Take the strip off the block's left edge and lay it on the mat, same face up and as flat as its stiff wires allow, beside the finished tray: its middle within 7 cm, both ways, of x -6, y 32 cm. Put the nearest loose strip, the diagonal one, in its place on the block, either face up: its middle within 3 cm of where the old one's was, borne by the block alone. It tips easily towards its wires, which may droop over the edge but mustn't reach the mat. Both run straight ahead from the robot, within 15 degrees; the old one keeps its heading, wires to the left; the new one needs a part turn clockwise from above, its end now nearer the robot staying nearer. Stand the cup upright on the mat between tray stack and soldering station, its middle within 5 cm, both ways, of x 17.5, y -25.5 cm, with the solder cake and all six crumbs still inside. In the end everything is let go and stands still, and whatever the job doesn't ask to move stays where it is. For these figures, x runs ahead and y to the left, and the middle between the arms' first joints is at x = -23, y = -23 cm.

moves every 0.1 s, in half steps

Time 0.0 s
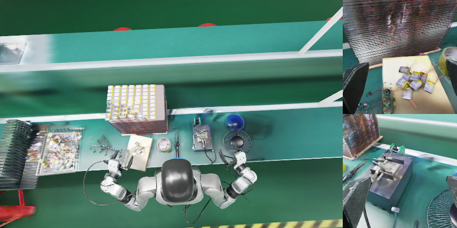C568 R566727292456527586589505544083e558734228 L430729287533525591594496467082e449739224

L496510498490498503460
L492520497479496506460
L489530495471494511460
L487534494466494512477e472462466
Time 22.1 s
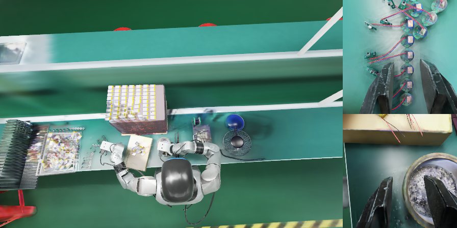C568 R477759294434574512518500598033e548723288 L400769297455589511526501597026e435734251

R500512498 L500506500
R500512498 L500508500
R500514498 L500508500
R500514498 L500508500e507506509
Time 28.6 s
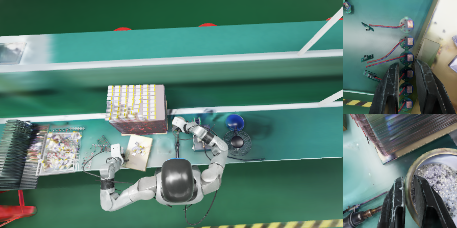C568 R498757329441576526543503590010e556713290 L418757287495590542598498517014e423711229

R496486536508504503491 L507484507508518503500
R498488530508502503491 L508486503507516505500
R495490526508502503491 L508488501506514503500
R495490524508502503491 L508488501506516503500e499480488
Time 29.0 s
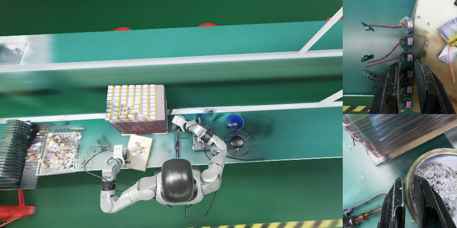C568 R499759332441576527544503590010e555714291 L421757286501590544600497504014e423709227

R493488523508502503491 L506488503506514503500e499480490
R495488522508500501491 L505488507508514503500
R496488520506500501491 L501486510508508503500
R496488520508500503491 L497492508506506503500
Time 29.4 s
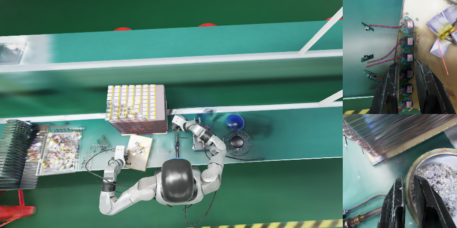C568 R499760333441577527545503589010e554714291 L424756285505590544600497495014e423707226

R494488519508500503491 L497494506506506503500
R494488517508500503491 L500498504506506503500
R496492516506502503491 L500500502504506502500
R496492516508502503491 L500500502504506502500
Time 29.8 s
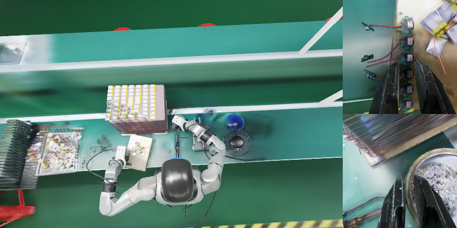C568 R498761333441576527545503590010e553715291 L425757285507589545600497491014e424707225

R496492516508500503491 L498498504504504502500
R496492516506500501491 L495500505
R496492516506500501491 L493502505
R496494514506502501491 L494504503
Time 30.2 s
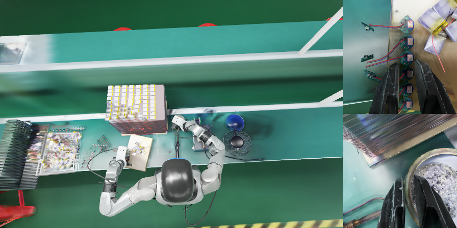C568 R498762334441576527544502590010e553715291 L426758285508589545599497488014e424707225

R498496514506502501491 L493504505504500502500
R497498512 L491504505
R499502512 L491504505
R499500510 L491502505
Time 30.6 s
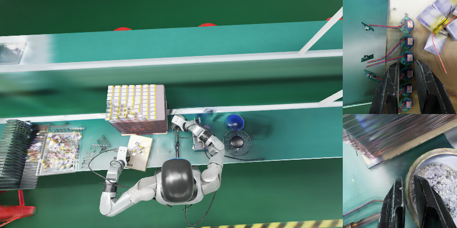C568 R498762334440575528544502590010e553715291 L426760285508589545599498487014e424707225

R501500508 L491500505
R501500508 L489496505
R501500508 L490496503
R501500508 L490496503
R501500508 L489496505
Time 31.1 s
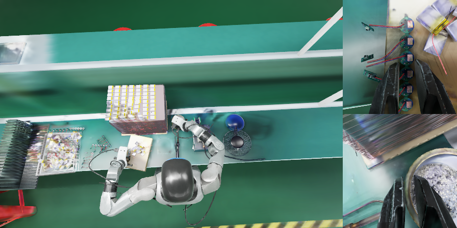C568 R498762334440575528544502590010e553715291 L426760285508589545599497487014e424707225

R501500508 L490496503
R501500508 L492496503
R501500506 L496496502
R501500506
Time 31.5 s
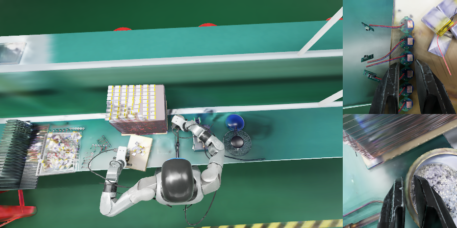C568 R497762334440575528544502590010e552715291 L425760285507589546599498488014e424707224

R501498506
R501498506
R501500506
R501498508
R501498506502502500519 L502500500500500500514
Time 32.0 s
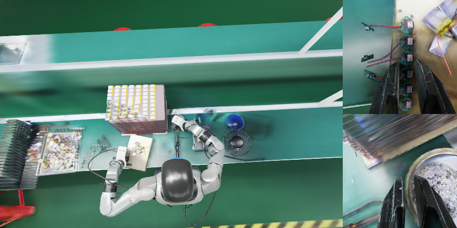C568 R498762334440575528544501590012e552716291 L425760285507588546599499489017e424707224

R501498506502502500519 L502500500500500500512
R501496506502500500514 L502500500500500500506
R501494508
R499494506
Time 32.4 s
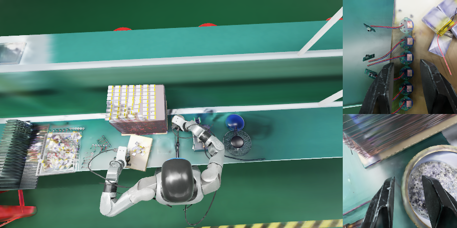C568 R498763335441575529545501589028e552716291 L425760285506589546599499488026e424707224

R498494504
R498494502
R500484500 L500494498
R502476498 L501488494
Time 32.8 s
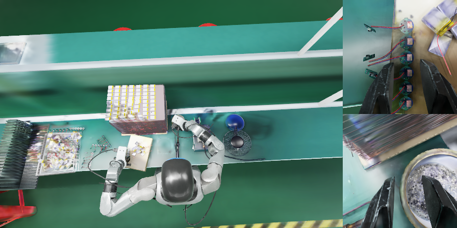C568 R498762335441575529544500590028e553715291 L424759285506589546599499489026e424707224

R504468497 L499484492
R506466497 L499482492
R508466497 L499480490
R510466497 L499478490
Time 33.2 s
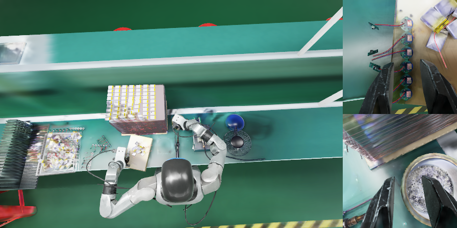C568 R499756335440575529544500590028e555713291 L424756284506588546599499489026e425706223

R508472497 L499482492
R508476497 L497478496
R508478497 L494472497
R510478499 L494468497
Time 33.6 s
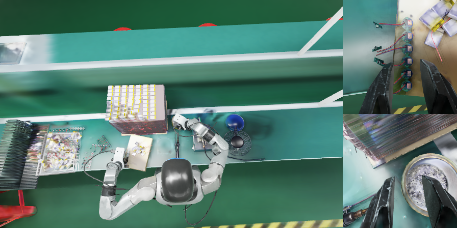C568 R500752334440575529544501590028e556711291 L424752283506588547599499489026e425704222

R506484501 L496478500
R504490500 L498490500
R502496502
R502496502
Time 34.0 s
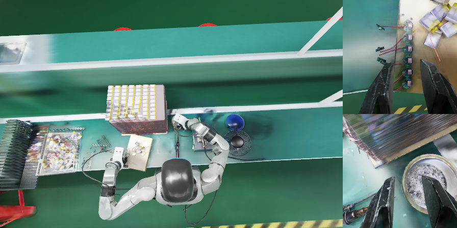C568 R500751334440575529544501590028e557710291 L423750283506588547599499488026e425704222

R504496502
R504498502
hold
hold
hold
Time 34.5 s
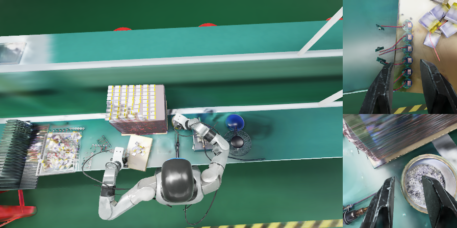C568 R501751334440575529544501590028e557710291 L423750283506588547599499488026e425703222

hold
hold
hold
hold
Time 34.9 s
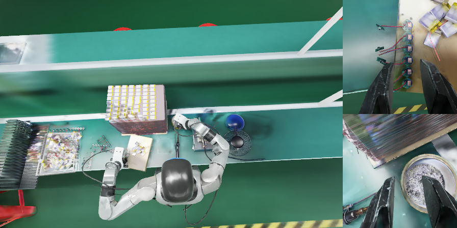C568 R501751334440575529544501590028e557710291 L423750283506588547599499488026e425703222

hold
hold
hold
hold
